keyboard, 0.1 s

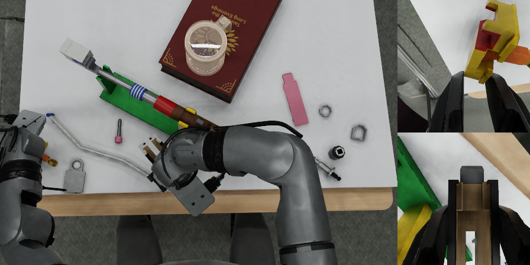R -48 862 83, -2 100 5, -75 2 -66, 40. L -352 917 102, -12 99 -10, 95 8 -30, 19. Camera 952, 0 98 18, 100 0 0

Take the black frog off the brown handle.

R> x40 L> a1 r1 w1 e1 j1 x19
